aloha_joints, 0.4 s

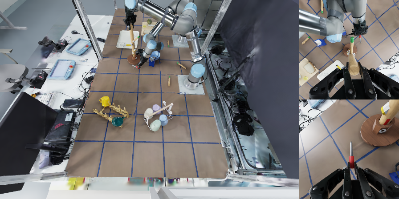R joints 132 -48 82 -143 -107 74, 547 203 72, 42 2 -91, -51 -82 -25, 18. L joints -110 -121 -42 -106 91 201, 617 16 383, 0 1 -100, 64 77 1, 35. Camera 447 1137 1015, -2 -49 -87, -100 -1 3
[-1.920, -2.118, -0.739, -1.852, 1.595, 3.510, 0.40, 2.312, -0.844, 1.423, -2.500, -1.870, 1.284, 0.21]

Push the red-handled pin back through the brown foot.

[-1.920, -2.118, -0.739, -1.852, 1.595, 3.510, 0.00, 2.308, -0.875, 1.446, -2.492, -1.860, 1.308, 0.00]
